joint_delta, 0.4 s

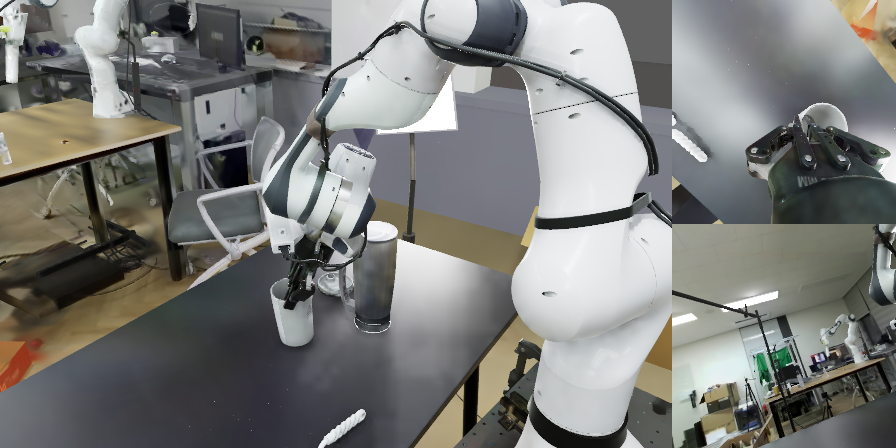R joints -16 23 15 -133 49 167 75, 570 -11 124, 30 25 -92, 80 -59 10, 11. Camera -163 629 757, 62 -66 -43, -73 -69 0

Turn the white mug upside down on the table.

R781538259631004340703489
